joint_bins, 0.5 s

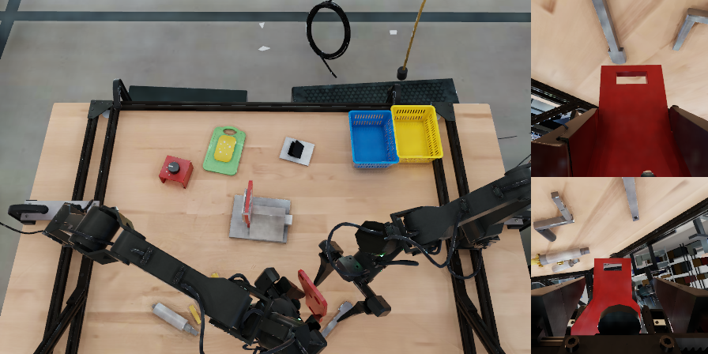R joints 16 81 32 15 -23 2, -164 -119 118, -57 63 -52, -81 -54 22, 80. L joints -26 130 111 -37 -30 125, -177 -79 128, 23 -64 -73, 81 54 -22, 50. Camera -297 2 1028, 41 1 -91, 1 -100 -1

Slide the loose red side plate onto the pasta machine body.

131 142 133 138 134 129 255 128 128 128 128 128 128 25
